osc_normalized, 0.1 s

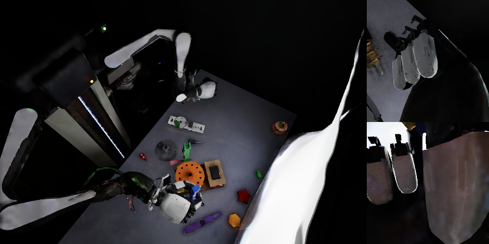R 512 -16 179, 29 82 -50, -94 33 -1, 17, tips 10 91 76, 10 49 81, 20 74 15, 38 74 5, 55 71 -2. L 226 519 42, -37 49 -79, 80 59 0, 32, tips 23 -100 76, 22 -41 77, 18 -72 14, 37 -71 3, 52 -70 -7. Camera 555 -161 951, -28 41 -87, 83 56 0

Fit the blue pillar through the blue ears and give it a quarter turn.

[0.000, 0.000, 0.000, 0.007, -0.007, -0.111, 1.00, 0.000, 0.000, 0.000, 0.000, 0.000, 0.000, 0.000, 0.000, 0.000, 0.000, 0.000, 0.000, 0.000, 0.000, 0.000, 0.000, 0.000, 0.000, 0.000, 0.000, 0.000, 0.21, 0.000, 0.000, 0.000, 0.000, 0.000, 0.000, 0.000, 0.000, 0.000, 0.000, 0.000, 0.000, 0.000, 0.000, 0.000]
